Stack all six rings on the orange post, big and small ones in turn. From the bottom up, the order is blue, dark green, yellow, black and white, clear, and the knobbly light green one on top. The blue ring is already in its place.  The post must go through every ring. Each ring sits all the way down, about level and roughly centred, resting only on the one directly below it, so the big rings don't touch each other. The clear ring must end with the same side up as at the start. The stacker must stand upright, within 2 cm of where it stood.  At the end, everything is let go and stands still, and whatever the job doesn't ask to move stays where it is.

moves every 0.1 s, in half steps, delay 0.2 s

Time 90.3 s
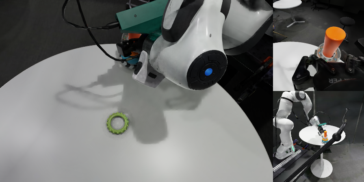C564 R502618351466560573591500542087e587486344

hold
hold
hold
hold
hold
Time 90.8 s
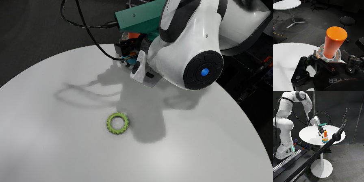C564 R501619351467560573591501541088e587487343

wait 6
R510490483
R517482469
R518480442500498500500
R519478423502494500500
R512486412504492501500
R506496410506488500500
R497506416508488500500
R491518418508488500500
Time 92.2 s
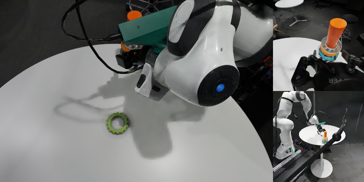C564 R503618337462562569589504545088e588488341

R487522417510488498500
R485524417510488498500
R484524413510486499500
R483522411510486499500
R482522414510486499500
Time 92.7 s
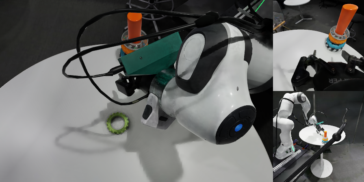C564 R501623319455562565584504554088e587494333

R481520412510484499500
R479520410510484499500
R479520412510484499500
R480518416513486501500
R481516426513486501500
